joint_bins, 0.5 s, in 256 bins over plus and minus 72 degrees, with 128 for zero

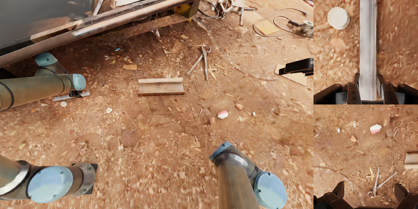R joints 45 -127 111 -94 -71 -41, 371 -458 417, 46 1 -89, -1 100 1, 88. L joints 91 -71 118 -136 -89 80, 500 550 19, -1 3 -100, 98 20 0, 31. Camera 70 4 759, 44 1 -90, 2 -100 0

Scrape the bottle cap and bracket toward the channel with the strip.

128 128 128 128 128 128 255 130 128 128 129 127 94 0
